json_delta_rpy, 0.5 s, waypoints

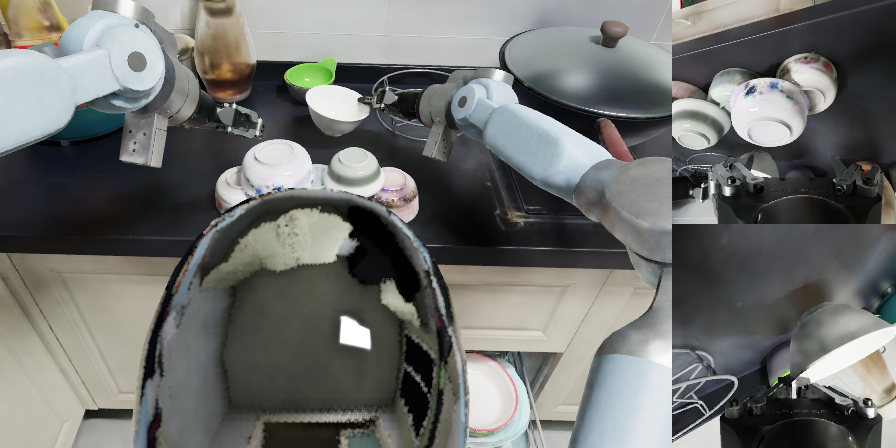R 836 -51 86, 69 63 -37, -39 74 55, 6. L 584 146 175, 67 -24 -70, 28 96 -5, 85. Camera -93 -10 631, 73 0 -69, 3 -100 2

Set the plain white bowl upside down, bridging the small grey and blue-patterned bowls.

{"right": {"position": {"x": -57.2, "y": 25.5, "z": 46.6}, "rotation": {"roll": 28.5, "pitch": 20.6, "yaw": 2.8}, "grip": 0.00}, "left": {"position": {"x": -54.2, "y": 72.7, "z": 51.4}, "rotation": {"roll": 0.1, "pitch": -0.2, "yaw": 0.2}}}
